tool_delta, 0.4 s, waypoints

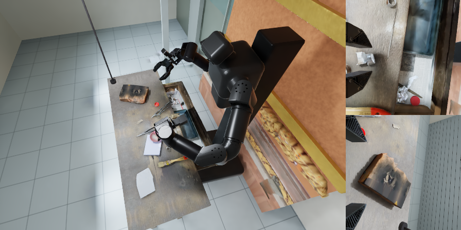R -135 913 1007, -72 57 -39, -47 0 88, 103. L 8 1018 521, 23 97 12, 43 1 -90, 44. Camera 1074, 0 82 58, 100 0 0

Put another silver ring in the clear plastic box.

L498501536502510490501
